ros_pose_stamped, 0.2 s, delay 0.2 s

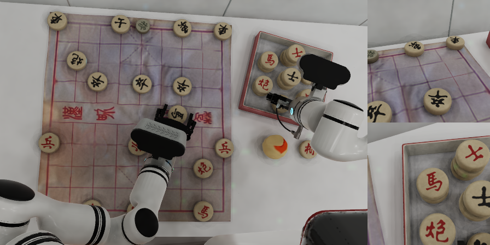R 350 -138 33, 34 -12 -93, -34 -94 0, 57. L 316 126 32, 69 -25 -68, -34 -94 0, 57. Camera 153 209 870, 17 -11 -98, -1 -99 11
right_pose: {position: {x: 0.3502, y: -0.1376, z: 0.0326}, orientation: {x: 0.968, y: -0.171, z: 0.179, w: 0.031}}
right_gripper: {position: 0.0565}
left_pose: {position: {x: 0.3155, y: 0.1265, z: 0.0322}, orientation: {x: 0.903, y: -0.158, z: 0.393, w: 0.071}}
left_gripper: {position: 0.0567}

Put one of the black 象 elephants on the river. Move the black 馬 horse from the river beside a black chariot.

right_pose: {position: {x: 0.3503, y: -0.1378, z: 0.0209}, orientation: {x: 0.969, y: -0.170, z: 0.178, w: 0.031}}
right_gripper: {position: 0.0573}
left_pose: {position: {x: 0.3188, y: 0.1234, z: 0.0214}, orientation: {x: 0.903, y: -0.158, z: 0.392, w: 0.073}}
left_gripper: {position: 0.0577}
